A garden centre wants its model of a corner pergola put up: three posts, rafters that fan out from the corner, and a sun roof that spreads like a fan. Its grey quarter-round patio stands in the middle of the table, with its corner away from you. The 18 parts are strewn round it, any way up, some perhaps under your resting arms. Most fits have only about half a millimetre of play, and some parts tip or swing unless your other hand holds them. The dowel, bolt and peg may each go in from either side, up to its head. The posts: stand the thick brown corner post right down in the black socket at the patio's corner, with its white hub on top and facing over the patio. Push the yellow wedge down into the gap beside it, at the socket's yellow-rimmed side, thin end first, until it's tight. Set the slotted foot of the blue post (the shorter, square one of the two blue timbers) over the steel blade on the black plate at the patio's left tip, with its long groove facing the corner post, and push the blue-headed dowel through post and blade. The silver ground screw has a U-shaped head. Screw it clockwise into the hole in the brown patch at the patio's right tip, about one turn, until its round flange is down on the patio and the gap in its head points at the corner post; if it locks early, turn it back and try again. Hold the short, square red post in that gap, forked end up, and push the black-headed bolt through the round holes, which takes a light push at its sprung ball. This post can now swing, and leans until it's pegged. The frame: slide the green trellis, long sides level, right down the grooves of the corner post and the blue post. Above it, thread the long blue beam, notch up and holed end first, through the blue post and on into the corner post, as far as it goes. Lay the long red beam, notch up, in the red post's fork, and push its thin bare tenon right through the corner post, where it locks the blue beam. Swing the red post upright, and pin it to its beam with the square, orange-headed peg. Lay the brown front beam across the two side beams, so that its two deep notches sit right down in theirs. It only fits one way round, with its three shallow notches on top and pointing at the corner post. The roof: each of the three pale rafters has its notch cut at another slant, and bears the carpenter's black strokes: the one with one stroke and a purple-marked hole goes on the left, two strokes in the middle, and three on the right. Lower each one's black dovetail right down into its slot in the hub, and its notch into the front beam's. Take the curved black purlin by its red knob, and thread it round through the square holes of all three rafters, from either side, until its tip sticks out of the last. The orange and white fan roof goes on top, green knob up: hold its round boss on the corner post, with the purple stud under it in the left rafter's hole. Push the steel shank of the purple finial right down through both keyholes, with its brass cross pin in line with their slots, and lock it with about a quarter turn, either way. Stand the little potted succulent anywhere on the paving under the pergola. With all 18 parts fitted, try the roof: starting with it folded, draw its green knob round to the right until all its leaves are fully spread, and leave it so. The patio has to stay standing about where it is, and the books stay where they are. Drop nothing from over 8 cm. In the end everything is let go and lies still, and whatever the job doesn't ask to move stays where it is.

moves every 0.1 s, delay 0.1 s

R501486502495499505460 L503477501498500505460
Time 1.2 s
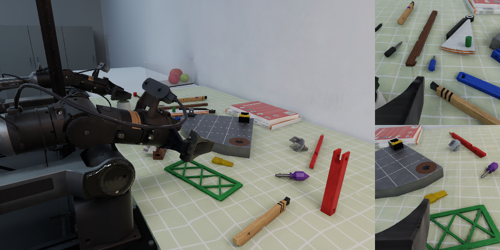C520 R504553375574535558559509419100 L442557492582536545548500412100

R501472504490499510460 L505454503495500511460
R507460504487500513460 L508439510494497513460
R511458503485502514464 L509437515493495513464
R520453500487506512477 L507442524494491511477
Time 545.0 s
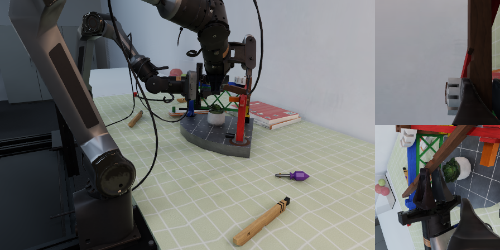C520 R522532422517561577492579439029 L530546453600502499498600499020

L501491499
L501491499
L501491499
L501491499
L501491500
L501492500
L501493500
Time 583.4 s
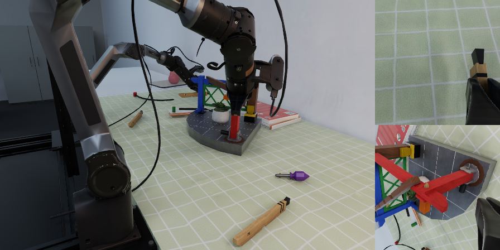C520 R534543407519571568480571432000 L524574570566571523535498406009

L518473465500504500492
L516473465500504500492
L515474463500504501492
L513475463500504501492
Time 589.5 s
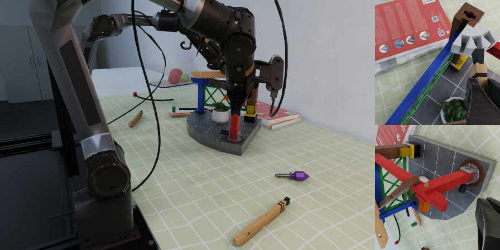C520 R534543407519571568480571432000 L539534468568572508512499401009

L501494500
L500497500
hold
hold
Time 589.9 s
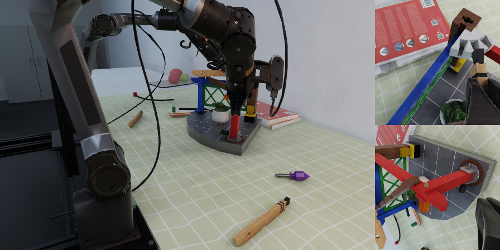C520 R534543407519571568480571432000 L539532468570571507512499401009

hold
hold
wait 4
L499503501
L497504502500499501492
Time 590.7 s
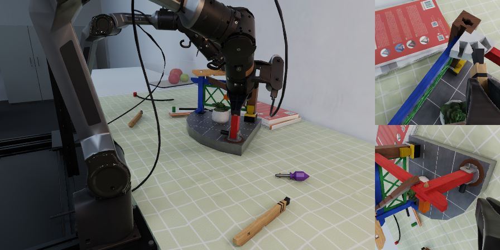C520 R534543407519571568480571432000 L539532468570571508512499401009

L497504502
L498503502
L499502501
hold
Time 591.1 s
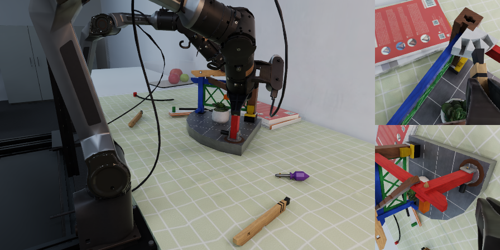C520 R534543407519571568480571432000 L539532468570571508513499401009

hold
L500502501
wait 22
L499502500
L499503500
L500502500
hold
hold
hold
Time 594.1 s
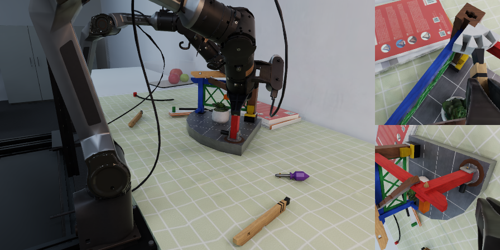C520 R534543407519571568480571432000 L538533468569572508513499401009

hold
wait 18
L500501500
L500503500
L499504500
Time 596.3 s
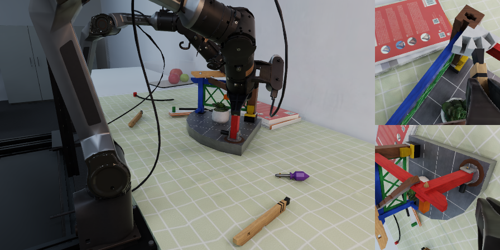C520 R534543407519571568480571432000 L539533468570571508513499401009

L499506500500501500492
L499507500
L499506500
L499503499
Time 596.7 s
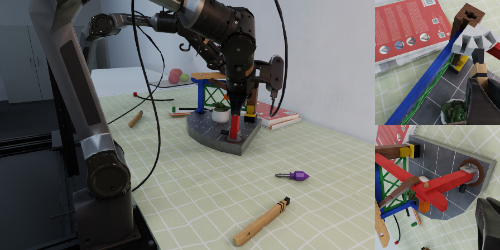C520 R534543407519571568480571432000 L539534468570571508512499401009

L498502499
L498502499
L498502499
L498501500
L498501500
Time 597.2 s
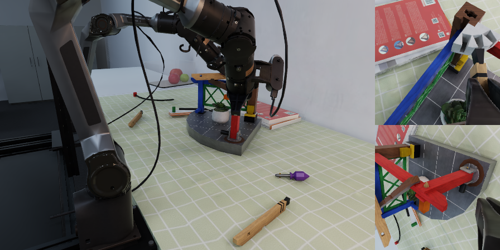C520 R534543407519571568480571432000 L539535468570571508512499401009

hold
hold
hold
hold
hold
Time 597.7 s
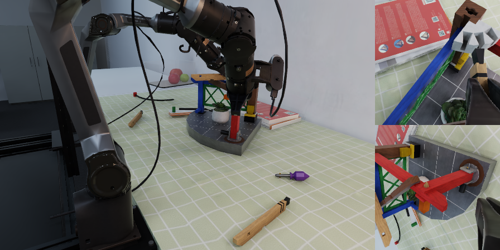C520 R534543407519571568480571432000 L538535468570571508512499401009

hold
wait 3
L500502500
L500504500
L501506500
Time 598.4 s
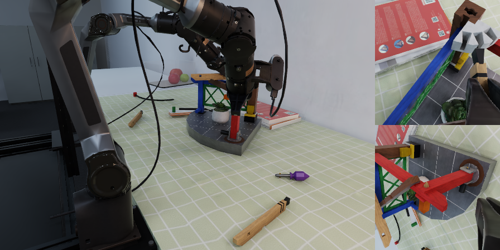C520 R534543407519571568480571432000 L538535468570571507511499401009

L501507500
L501507501
L501507501
L501506501
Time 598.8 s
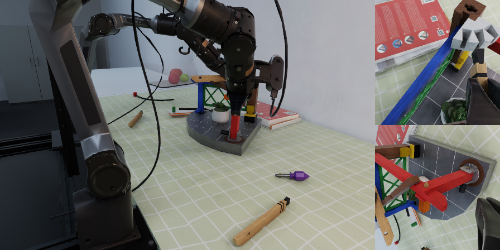C520 R534543407519571568480571432000 L538537467571571507511499401009

L500506501
L500507501
L500507501
L499507501
L499507501
L500506501
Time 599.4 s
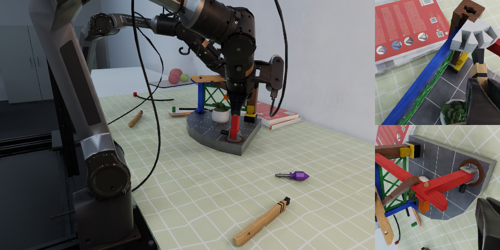C520 R534543407519571568480571432000 L539537467571570507511499401009

L499506501
L499507501
L500507501
L499507501
L499506501
L499507501
L499507501
L500507501
L500507501
L499507501
L499507501
L500507501
L499507501
L499507501
L500507501
L500507501
L499507501
L499507501
L499507501
L499507501
L500507501
L500506501
L499506501
L499505502
L499505502
L498505503
L498505503
L499505502
L499506501
L499506502
L499506502
L499506501
L499505501
L499506502
L499506502
L499506501
L499506502
L499506501
L499506501
L499506502
L499506502
L499506502
L500506502500501501492
L500505503
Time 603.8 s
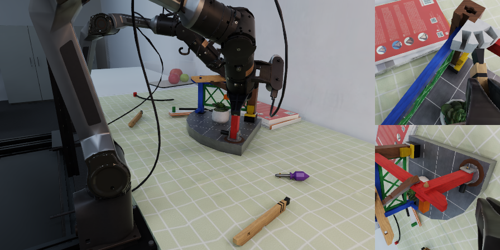C520 R534543407519571568480571432000 L539537468571570507511498401009

L500505503
L501505503501501502492
L501505503
L501504504501502502492
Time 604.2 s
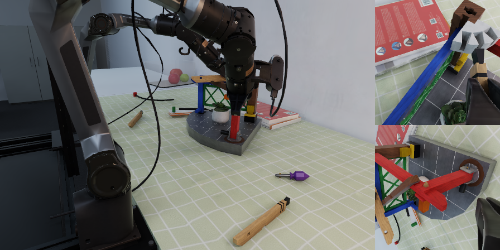C520 R534543407519571568480571432000 L539536468572569506510498401009

L502504504
L502504504
L503504503500502502492
L503504502
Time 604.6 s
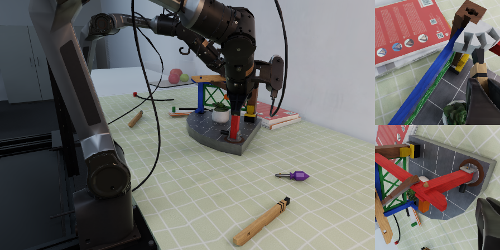C520 R534543407519571568480571432000 L539536469572569505509499400009

L503504502
L503504502501502501492
L503504502
L503503502
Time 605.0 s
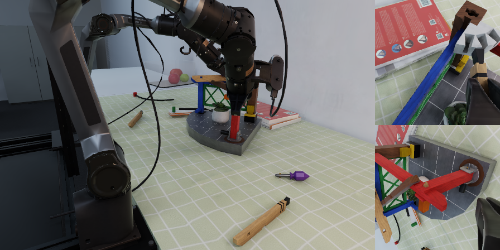C520 R534543407519571568480571432000 L539537469572570504507499400009

L504503502500502501492
L504503503
L504503502
L504503502501502502492
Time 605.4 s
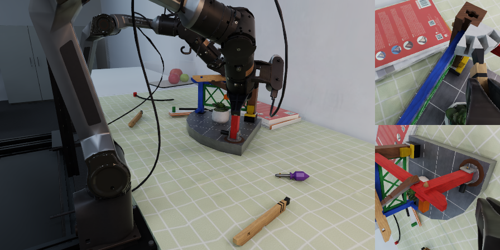C520 R534543407519571568480571432000 L540536469572570503505499400009

L504503501
L503503501
L503503501500502501492
L503503501
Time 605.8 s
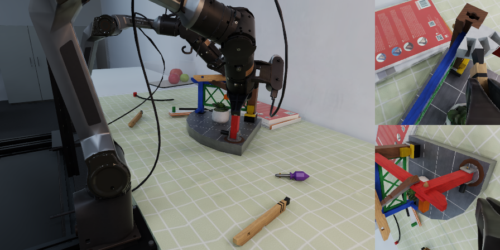C520 R534543407519571568480571432000 L540537470571570502504499400009

L503503502
L504503502
L504503502500502501492
L504503502
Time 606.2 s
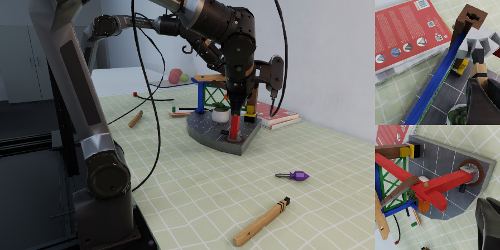C520 R534543407519571568480571432000 L541537470571570501503499400009

L504503502
L504502502501502501492
L504503502
L505503502
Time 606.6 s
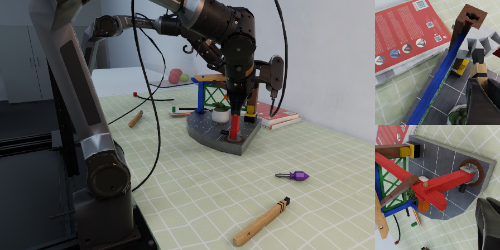C520 R534543407519571568480571432000 L541537470571570500501499400009

L505502503500502501492
L505502503
L506502503
L506501502
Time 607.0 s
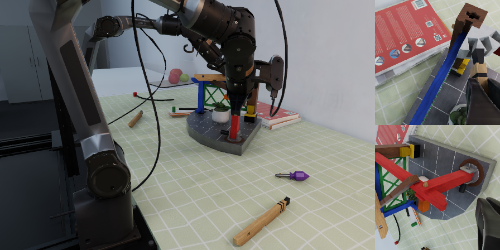C520 R534543407519571568480571432000 L541537470570571499499499400009

L506501503500502499492
L507501503
L508501503
L508501503501502499492
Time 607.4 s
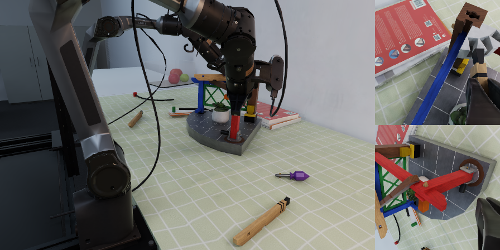C520 R534543407519571568480571432000 L541537471570571497498499400009

L508500503
L509500503
L509500503
L510500503500501498492
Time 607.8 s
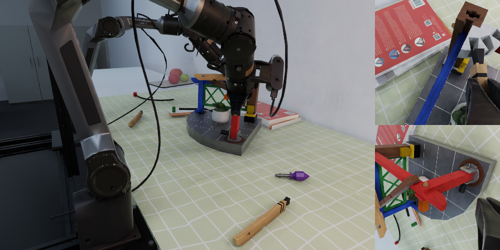C520 R534543407519571568480571432000 L541537471569572497496500400009

L510499503
L510499503500502497492
L511499503500501497492
L511499504500501497492
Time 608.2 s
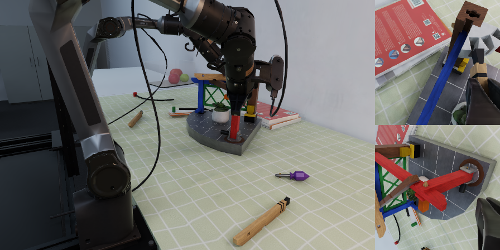C520 R534543407519571568480571432000 L541537471568573496494500400009

L512499503500501497492
L512499503500501497492
L512499502500500496492
L512499501499500496492
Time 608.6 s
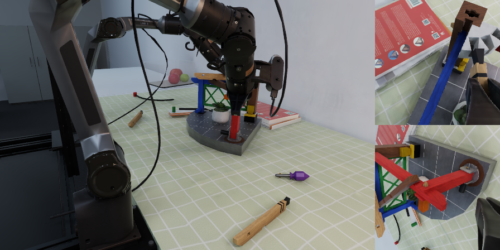C520 R534543407519571568480571432000 L541537471568573495492500400009

L512499500499500496492
L512499499500500496492
L512499498500499496492
L511499498500500496492
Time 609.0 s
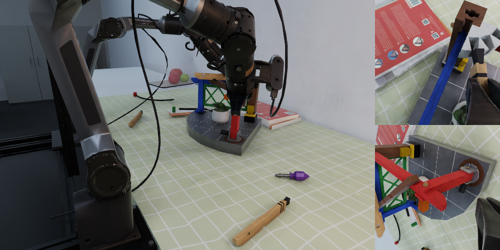C520 R534543407519571568480571432000 L541537471568573494492499400009

L511498498500500496492
L510498499500499496492
L510498499500499496492
L509498500500499496492
L509498501500500496492
L508499502500500496492
L508499502501500496492
L509498502500500496492
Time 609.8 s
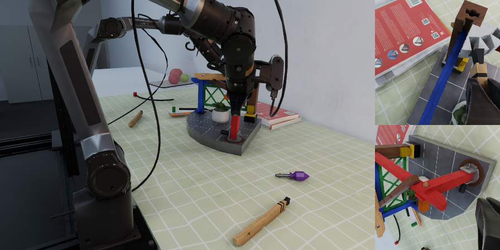C520 R534543407519571568480571432000 L541537471568573494493499400009

L509498502500500496492
L509498503500499496492
L509498503500499496492
L510498503500499496492
L510498503500500496492
L511499502500500496492
L511499502500500496492
L511499501501500496492
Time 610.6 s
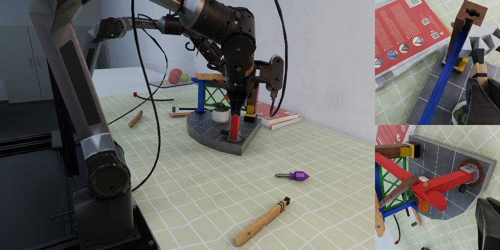C520 R534543407519571568480571432000 L541537471568573494492499400009

L511499501501500496492
L511499501500499496492
L511499501500499496492
L511499501501500496492
L511499501501500496492
L511499501501500496492
L511499501501500496492
L511499501501500496492
L511499501501500496492
L511499501501500496492
L511499501501500496492
L511499501501500496492
L511499501501500496492
L511497500501500496492
L511495500501500496492
L512493500500500496492
L512491499500500495492
L513490499500500495492
L513488499500500494492
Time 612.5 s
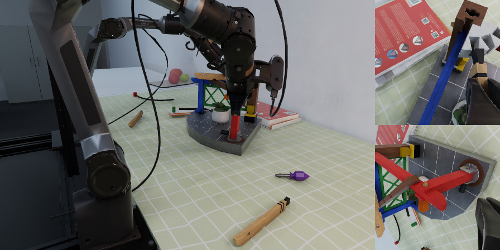C520 R534543407519571568480571432000 L541537471567574494492499400009

L513488499500500494492
L513489499500500494492
L513489499500500493492
L513489499501500493492
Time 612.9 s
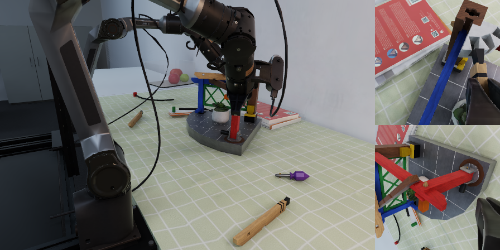C520 R534543407519571568480571432000 L541537471566575494492499400009

L513489499501500493492
L513489500500500493492
L513489500500500493492
L513489500501500493492
L513489499500500493492
L513489499500500493492
L513489500501500493492
L513489499500500493492
L513489499500500493492
L514491500501500493492
L514494500500499493492
L514496500500499493492
L515498500500499493492
L515500501500499493492
L515503501500499493492
L516505501501499493492
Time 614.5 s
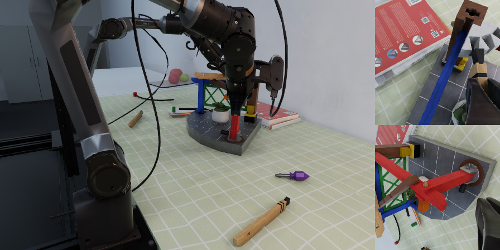C520 R534543407519571568480571432000 L541537471567574494492499400009

L516506501501499494492
L516506500500499494492
L516505501500499494492
L516505501500499494492
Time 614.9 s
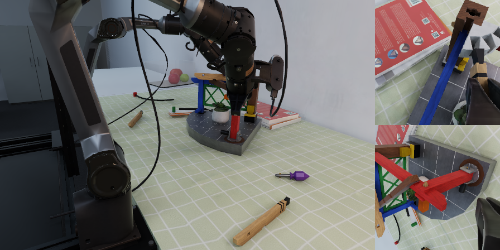C520 R534543407519571568480571432000 L541537472567574494492499400009

L516506501500499495492
L516506501500499495492
L516505501500499495492
L516505500500499495492
L516505500500499495492
L516505501500499495492
L516505501500499495492
L516505501500499495492
L516505500500499495492
L516505500500499495492
L516505501500499495492
L516506501500499495492
L516505501500499495492
L516505501500499495492
L516505500500499495492
L516505500500499495492
L516505500500499495492
L516506501500499495492
L516506501500499495492
L516505501500499495492
L516505501500499495492
L516505501500499495492
L516505500500499495492
L516505500500499495492
L516505501500499495492
L516505501500499495492
L516505501500499495492
L511502501500499496492
L507499501500500497492
L503496500
L499494500500500498492
L497491501
L494489500500500500492
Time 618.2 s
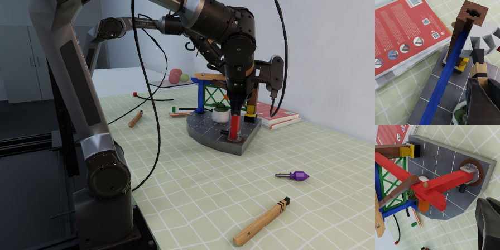C520 R534543407519571568480571432000 L541537472568573494493499400009

L493486501
L493484500
L493483500
L493483500
